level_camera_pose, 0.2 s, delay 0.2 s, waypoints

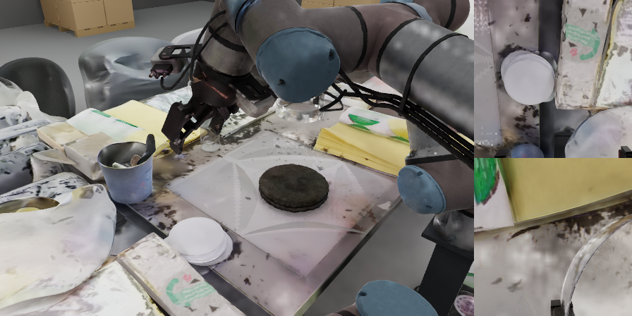R 325 572 1399, 0 100 0, -79 0 -61, 4. L -71 305 564, -33 90 28, -65 0 -76, 88. Camera 669, 0 52 86, 100 -1 0
R581643600500600500421500439004 L482576391467590528435500424088

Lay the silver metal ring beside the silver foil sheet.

R595658616500600500421500439000
